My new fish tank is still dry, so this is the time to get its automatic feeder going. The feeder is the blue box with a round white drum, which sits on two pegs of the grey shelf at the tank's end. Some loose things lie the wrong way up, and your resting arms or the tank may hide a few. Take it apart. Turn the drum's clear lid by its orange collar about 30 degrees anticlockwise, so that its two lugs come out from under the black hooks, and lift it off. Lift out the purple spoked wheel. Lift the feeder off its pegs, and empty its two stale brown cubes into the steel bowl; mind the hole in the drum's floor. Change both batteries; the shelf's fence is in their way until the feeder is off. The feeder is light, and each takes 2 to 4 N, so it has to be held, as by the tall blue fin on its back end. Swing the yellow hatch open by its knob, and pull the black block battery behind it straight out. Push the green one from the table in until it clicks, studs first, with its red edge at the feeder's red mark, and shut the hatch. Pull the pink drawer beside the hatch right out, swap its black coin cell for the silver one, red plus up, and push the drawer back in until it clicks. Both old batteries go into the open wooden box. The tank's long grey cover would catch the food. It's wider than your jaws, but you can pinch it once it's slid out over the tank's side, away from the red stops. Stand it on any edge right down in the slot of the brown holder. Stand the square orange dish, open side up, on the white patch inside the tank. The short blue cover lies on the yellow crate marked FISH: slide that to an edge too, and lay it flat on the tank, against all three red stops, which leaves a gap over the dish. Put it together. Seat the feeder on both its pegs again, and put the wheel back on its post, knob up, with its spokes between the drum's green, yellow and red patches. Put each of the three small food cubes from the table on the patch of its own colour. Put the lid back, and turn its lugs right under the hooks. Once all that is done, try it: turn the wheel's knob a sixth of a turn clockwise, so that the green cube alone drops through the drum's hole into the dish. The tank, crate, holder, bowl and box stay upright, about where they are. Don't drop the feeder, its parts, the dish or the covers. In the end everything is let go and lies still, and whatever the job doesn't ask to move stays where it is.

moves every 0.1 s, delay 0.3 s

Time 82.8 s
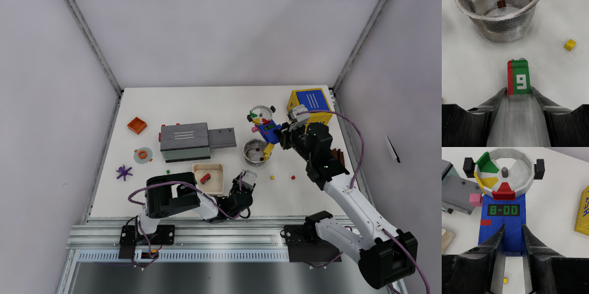C560 R545680376457525587590500545016 L524732347545531584588502452026

L443445475499501506490
L442450475498501507490
L449456475497511506490
L457456475497519504490
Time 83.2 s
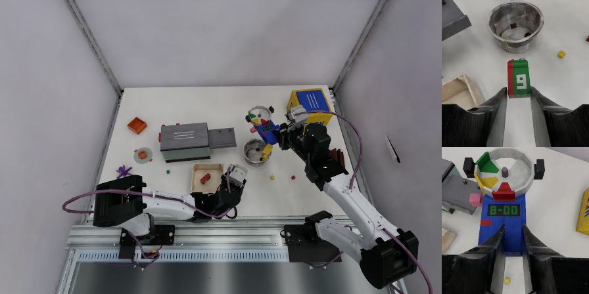C560 R544680376457525587589500545016 L513709341548529583586500449026

L472463484498530501490
L485472492501538500490
L493487502503539501490
L501497503505540502490
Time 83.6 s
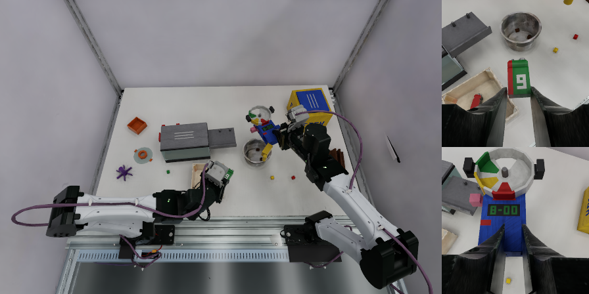C560 R544680376457525587590501544016 L499691333558530576580498440026

L516502510505538503490
L527500520506534502490
L548495532506525499490
L564488541506516497490
